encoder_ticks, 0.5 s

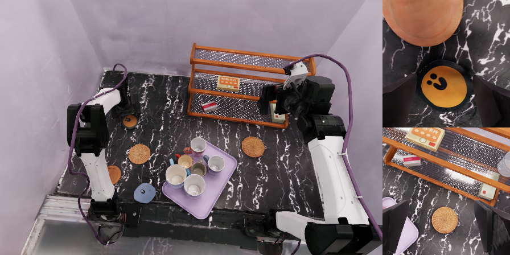R joints 4 74 79 -33 -13 -7, 380 -244 323, 84 29 -46, 32 -95 0, 90. L joints 4 122 88 -36 -6 -15, 445 352 29, 33 14 -93, 34 -94 -2, 79. Camera -93 7 893, 50 3 -86, 9 -100 1
2097,2890,2950,1670,1896,1974,90,2096,3432,3048,1635,1978,1881,79

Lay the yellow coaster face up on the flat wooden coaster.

2097,2890,2950,1670,1896,1974,90,2098,3402,3069,1616,1979,1882,72
